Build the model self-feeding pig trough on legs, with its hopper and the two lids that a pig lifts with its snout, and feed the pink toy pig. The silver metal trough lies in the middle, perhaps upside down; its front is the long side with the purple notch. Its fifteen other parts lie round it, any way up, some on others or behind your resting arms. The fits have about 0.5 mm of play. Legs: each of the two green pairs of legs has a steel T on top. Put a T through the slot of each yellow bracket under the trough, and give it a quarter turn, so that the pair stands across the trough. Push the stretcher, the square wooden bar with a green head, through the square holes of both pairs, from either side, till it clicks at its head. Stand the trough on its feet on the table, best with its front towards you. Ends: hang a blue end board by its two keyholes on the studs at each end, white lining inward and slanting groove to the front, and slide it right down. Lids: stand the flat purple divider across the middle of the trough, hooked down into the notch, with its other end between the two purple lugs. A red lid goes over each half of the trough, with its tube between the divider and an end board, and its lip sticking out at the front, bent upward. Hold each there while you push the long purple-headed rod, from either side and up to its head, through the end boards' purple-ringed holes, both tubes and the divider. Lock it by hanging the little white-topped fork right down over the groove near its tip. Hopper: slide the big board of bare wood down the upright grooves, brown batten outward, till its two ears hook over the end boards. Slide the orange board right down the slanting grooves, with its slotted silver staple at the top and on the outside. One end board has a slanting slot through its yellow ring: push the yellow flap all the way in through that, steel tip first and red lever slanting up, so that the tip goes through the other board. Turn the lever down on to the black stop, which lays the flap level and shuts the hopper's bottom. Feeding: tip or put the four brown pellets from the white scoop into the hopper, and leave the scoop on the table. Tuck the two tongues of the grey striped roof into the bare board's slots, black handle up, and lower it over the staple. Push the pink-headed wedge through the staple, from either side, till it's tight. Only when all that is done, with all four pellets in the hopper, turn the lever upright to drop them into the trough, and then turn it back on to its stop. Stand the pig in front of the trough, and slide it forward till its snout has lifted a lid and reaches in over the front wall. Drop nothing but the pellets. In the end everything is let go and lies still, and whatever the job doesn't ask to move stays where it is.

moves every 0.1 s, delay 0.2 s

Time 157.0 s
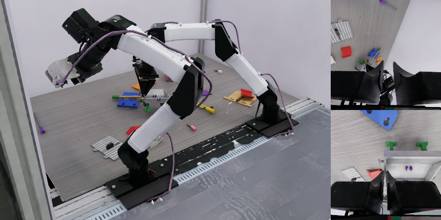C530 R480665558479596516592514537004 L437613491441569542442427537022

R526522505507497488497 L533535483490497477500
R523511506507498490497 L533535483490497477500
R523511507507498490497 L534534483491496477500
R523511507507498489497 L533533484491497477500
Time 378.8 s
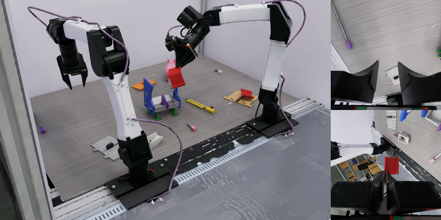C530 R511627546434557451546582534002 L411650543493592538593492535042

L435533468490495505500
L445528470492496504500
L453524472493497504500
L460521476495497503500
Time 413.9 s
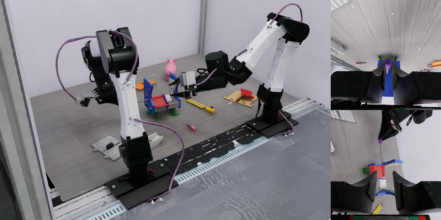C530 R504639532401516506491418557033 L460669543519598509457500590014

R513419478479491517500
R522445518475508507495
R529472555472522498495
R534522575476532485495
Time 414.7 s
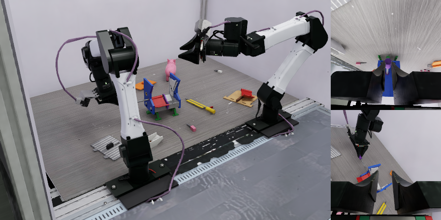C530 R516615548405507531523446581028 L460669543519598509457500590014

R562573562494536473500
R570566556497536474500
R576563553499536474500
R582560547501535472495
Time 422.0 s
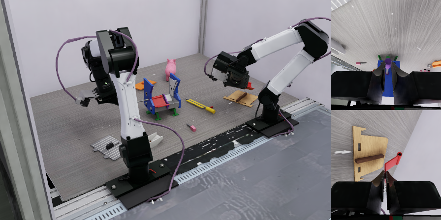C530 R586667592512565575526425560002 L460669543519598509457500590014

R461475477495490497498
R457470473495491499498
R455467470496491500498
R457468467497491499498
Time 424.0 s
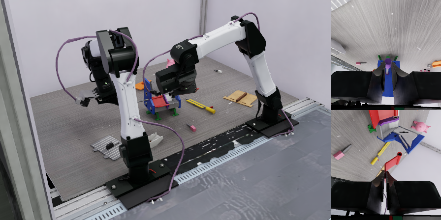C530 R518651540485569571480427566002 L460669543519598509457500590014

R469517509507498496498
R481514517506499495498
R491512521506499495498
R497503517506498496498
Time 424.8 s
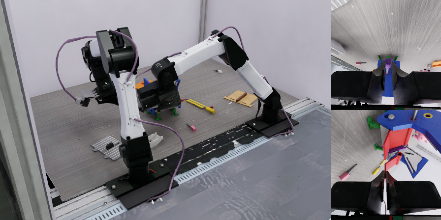C530 R508663544491567573473427563002 L460669543519598509457500590014

R501491504505498500498
R501492504505498499498
R501493503504499499498
R502494503
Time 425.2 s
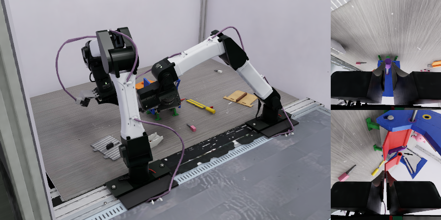C530 R508663545490565575473426561002 L460669543519598509457500590014

R503496501
R502497500
hold
hold
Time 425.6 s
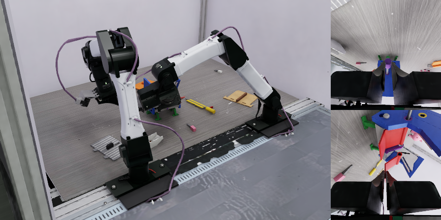C530 R508662546490563577472424559002 L460669543519598509457500590014

hold
hold
R498500499
R498501499
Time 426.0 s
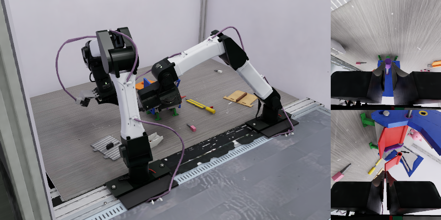C530 R509661546491563577471424559002 L460669543519598509457500590014

hold
hold
hold
hold
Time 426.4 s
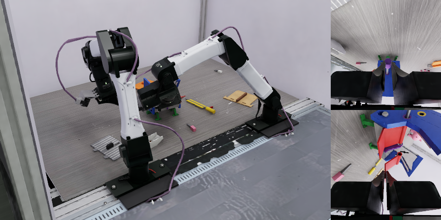C530 R508661546490563577472424559002 L460669543519598509457500590014

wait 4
R499504500
R498506502499501501498
R497506502
R498506503
R499506504
R499506504
R500505504
R501505503
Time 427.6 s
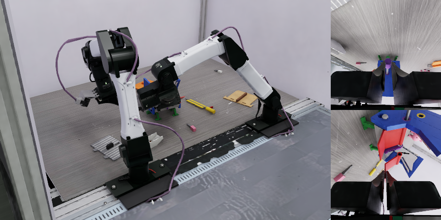C530 R507661546490564576473424559002 L460669543519598509457500590014

R502505503
R502505503
R502504503
R502502502
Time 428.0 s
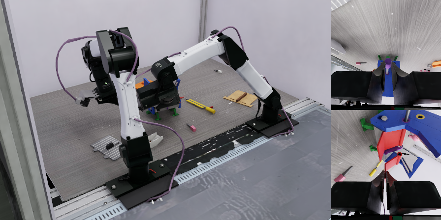C530 R507662546490564576474424560002 L460669543519598509457500590014

hold
hold
hold
hold
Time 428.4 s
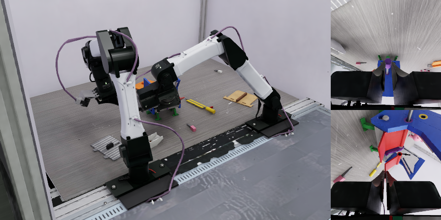C530 R508663547490564577473424559002 L460669543519598509457500590014

hold
R500500501
R499500502499501500498
R499500502
R499499502
hold
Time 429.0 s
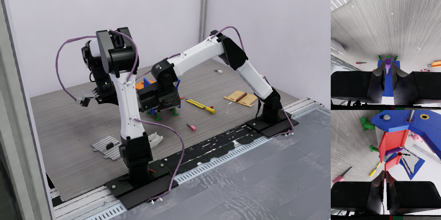C530 R508663547491564577472424559002 L460669543519598509457500590014

hold
hold
hold
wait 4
R498499499
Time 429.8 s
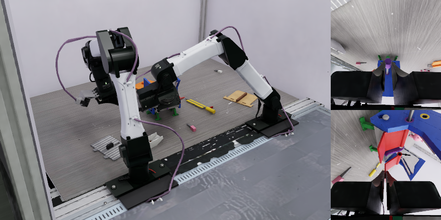C530 R508663547491564576472425560002 L460669543519598509457500590014

R498499499
hold
hold
hold
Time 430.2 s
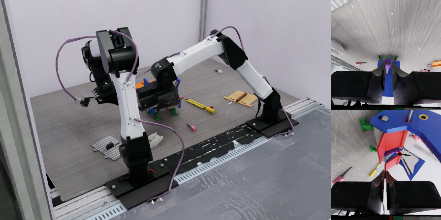C530 R507663547491564576473425560002 L460669543519598509457500590014

hold
R501501501
R501502503501500499498
R500502502
R500502502
R501502502
R500502501
R501502501
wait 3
R499503503
R497505504
R496505504
R495506505
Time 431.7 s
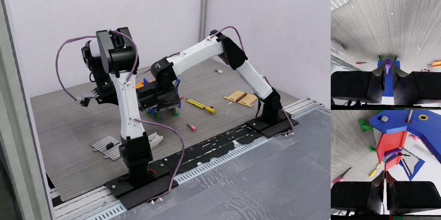C530 R507663548491564576473425560002 L460669543519598509457500590014

R494508507
R495509509
R495511511
R495511510
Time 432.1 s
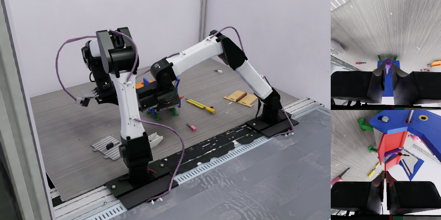C530 R507663548491564577471425559002 L460669543519598510457499590014

R496510508 L501500498
R500500500500500500498 L501500498
R500500500 L501500498
L501500498
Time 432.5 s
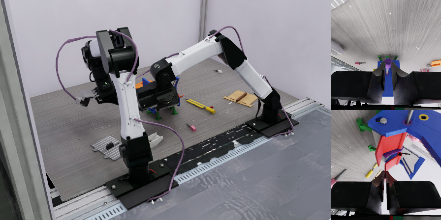C530 R507663550492563578470424558002 L460669543519598510457499590014

L501500498
R499500497 L501500498
R499500494499500502498 L501500498
R499500493 L501500498
R500500495497498502498 L501500498
R501500498496498503498 L501500498
R501500499496498503498 L501500498
R500500497496499504498 L500500498
R498500496496500504498
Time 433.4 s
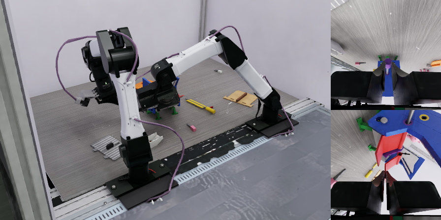C530 R508663550491562578468424557002 L460669543519598510457500590014

R499496497497500504498
R500495498497500503498
R500495498497500503498
R500494498498500503498
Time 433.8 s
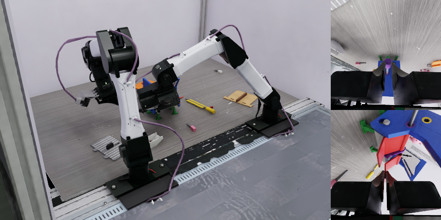C530 R507665550490563577469425558002 L460669543519598510457500590014

R500492499498500503498
R500493499
R500496499
hold
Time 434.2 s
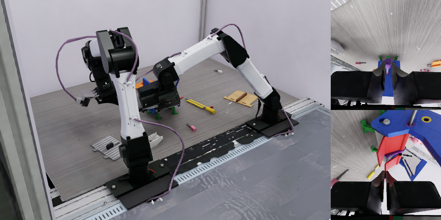C530 R507663549489565575471425560002 L460669543519598510457500590014

R501502500
R501503500
R501502500
hold
hold
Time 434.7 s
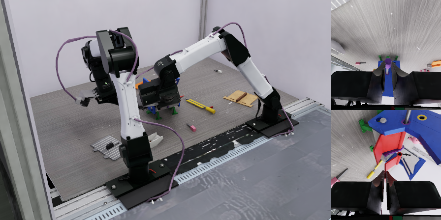C530 R507663549488565575471425560002 L460669543519598510457500590014

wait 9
R499502500501498500498
R498503499501496501498
R500502500502495500498
R501498501502495501498
R499493501501496503498
R498489501501497504498
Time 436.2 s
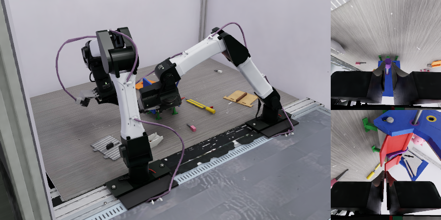C530 R508666550489565575466426559002 L460669543519598509457500590014

R497487500501498504498
R497487500501498503498
R497488500502499503498
R497488500502499504498
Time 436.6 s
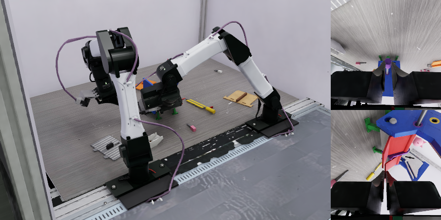C530 R509667550487565575466426558002 L460669543519598509457500590014

R497489500501499504498
R497489500501499503498
R498492500502499502498
R499497500
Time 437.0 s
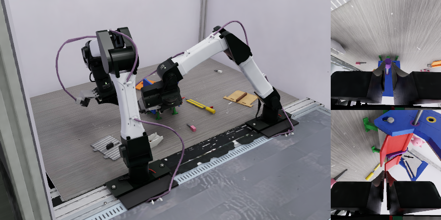C530 R508664550486565575467426558002 L460669543519598509457500590014

R499501499
R500502500
R500502500
R500503500
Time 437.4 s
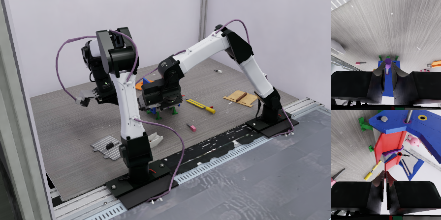C530 R508663550484564576468424557002 L460669543519598509457500590014

R500503500
R500503500
R500503500
R500503500
R500503500
R500503500
R500503500
R500502500
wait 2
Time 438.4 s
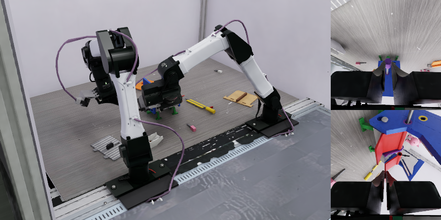C530 R508663550485563576467424556002 L460669543519598509457500590014

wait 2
R499501503
R498503505499501501498
R497504508
R496505509499502501498
R496505508
R495506509
R494507510
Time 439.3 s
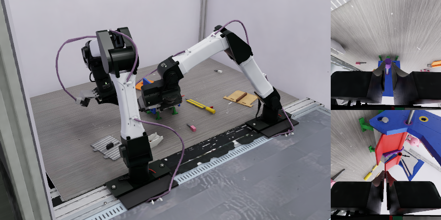C530 R508664551485563576467424557002 L460669543519598509457500590014

R494507508
R495508507499499501498
R496507505
R498507504
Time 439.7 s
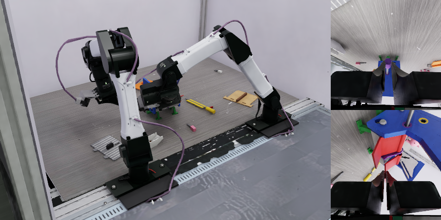C530 R507664552485564576468424557002 L460669543519598509457500590014

R499506504
R499506504
R499506504
R499506504
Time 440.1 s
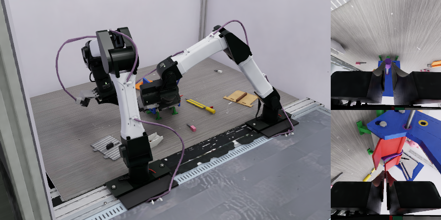C530 R507664552485564576466425557002 L460669543519598509457500590014

R499505503
R499502502
hold
hold
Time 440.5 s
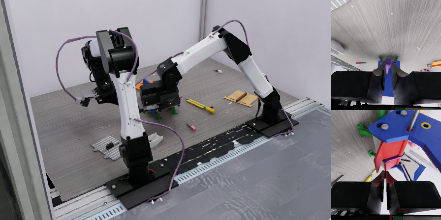C530 R506666553484564575467425557002 L460669543519598509457500590014

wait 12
R501498500
R501497500
R501497500
R501497500
R501497500
R501497500
R501497500
R501497500
R501498500
hold
hold
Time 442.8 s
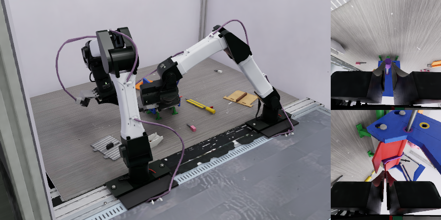C530 R506666553484564575468424557002 L460669543519598509457500590014

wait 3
L503500502500499500490
L506500503501498500490
L505500503
L508500504501497500490
L510501505500496499490
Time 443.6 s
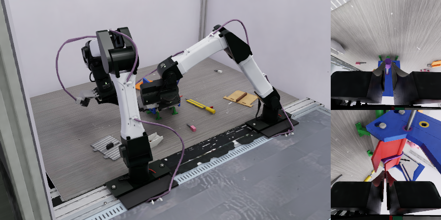C530 R506665553484564575467425557002 L460669543519598510457499590014

L511501505500496499490
L512501505501496499490
L512501505501496499490
L511501505501496499490
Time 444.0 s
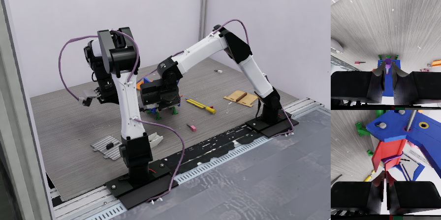C530 R506665553484564575467425557002 L462669544519598510455499589014

L511501506501496498490
L513502506501496498490
L513502506501496498490
L514502505501497498490
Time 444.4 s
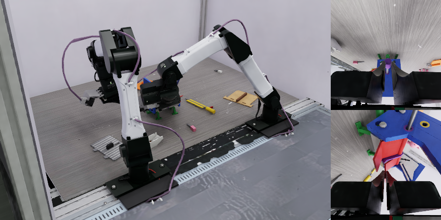C530 R507665553485564575467425557002 L464668544518598511453499588014

L514502505500497498490
L514502504500498498490
L512502503
L509502502
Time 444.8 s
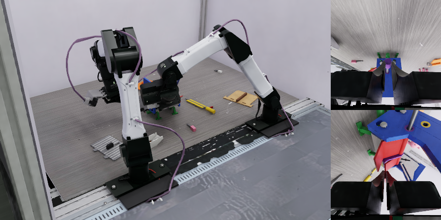C530 R507665553485564575467425557002 L467669545518598512452498588014

L507502501
L506501501
L505501500
L506501500
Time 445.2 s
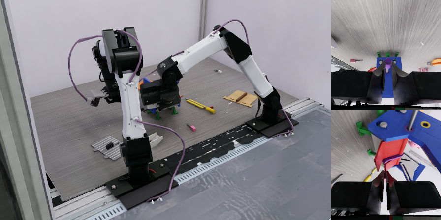C530 R507666553485564575467425557002 L468669546518598512451498587014

L505501501
L504501501
L503501501
hold
hold
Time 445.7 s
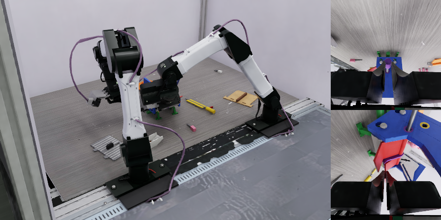C530 R506666553484564575467425557002 L469669546519598512451499587014

hold
hold
R500500500500500501514
R500500500500500501508
R500500500500500501506
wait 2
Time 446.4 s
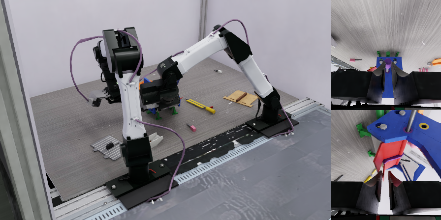C530 R506666553484564575468425558010 L469669546519597512450499587014

hold
hold
hold
R501496494500500499500
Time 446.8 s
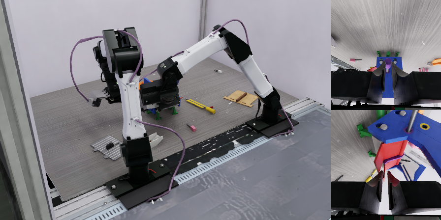C530 R506666553484564575468425557009 L469669546519597512450499587014

R501494487
R503488484
R505483481500500498500
R506481479500500498500
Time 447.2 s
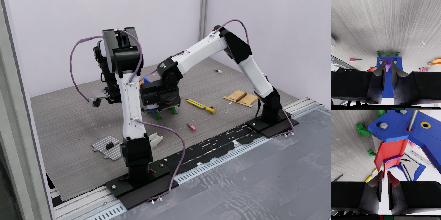C530 R506665552484564575468425558009 L469669546519597512450499587014

R507481480500500498500
R506487486
R506494491
R505499495500501497500
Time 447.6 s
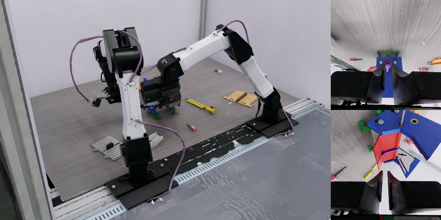C530 R506659547482564575469424557009 L469669546519597512450499587014

R504500496
R502501496
R502501496
R501502496
